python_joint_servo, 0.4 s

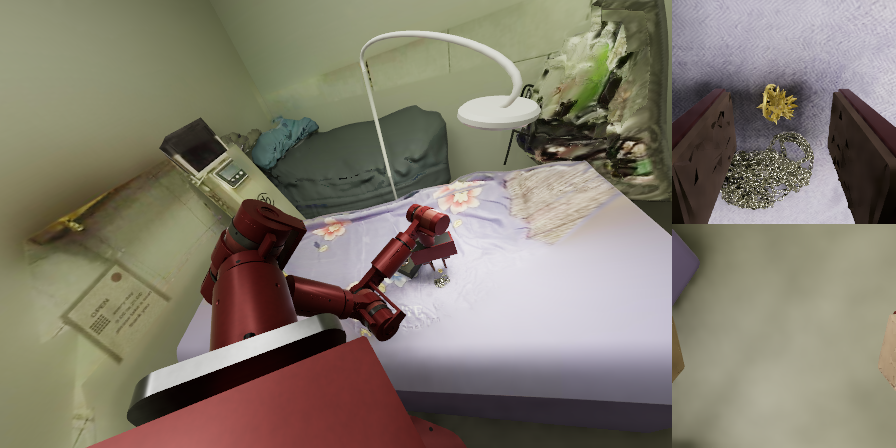R joints 119 -77 -85 -77 19 53 -9, 518 -402 -19, 52 2 -85, 0 -100 -2, 74. L joints 34 93 -102 -72 5 95 -54, 536 493 49, 15 -5 -99, 88 -44 16, 33. Base. Head 68 56. Camera 232 67 804, 8 78 -63, 85 -37 -36
right.servo_j([2.071, -1.342, -1.486, -1.342, 0.327, 0.924, -0.164])
right.gripper.move(0.074)
left.servo_j([0.598, 1.623, -1.782, -1.250, 0.082, 1.665, -0.936])
left.gripper.move(0.033)
base.move(0.000, 0.000, 0.000)
head.move(1.181, 0.976)

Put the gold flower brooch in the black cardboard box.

left.servo_j([0.606, 1.624, -1.791, -1.182, 0.085, 1.588, -0.940])
left.gripper.move(0.032)
head.move(1.178, 0.976)
